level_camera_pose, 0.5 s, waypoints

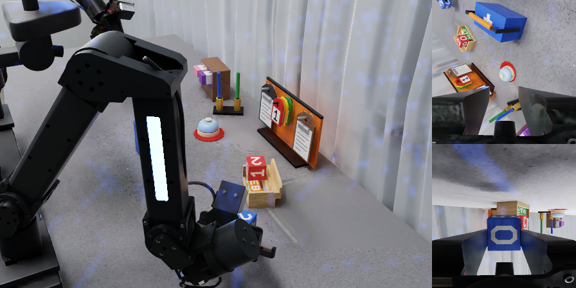R 47 547 597, 40 36 84, -91 1 42, 40. L -252 375 1110, 58 70 -42, -50 71 49, 35. Camera 611, 0 53 85, 100 0 0
R512637399540536584409501542040 L437594527558570458450571549035

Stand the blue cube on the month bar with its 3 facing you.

R516631416517583554405500531029
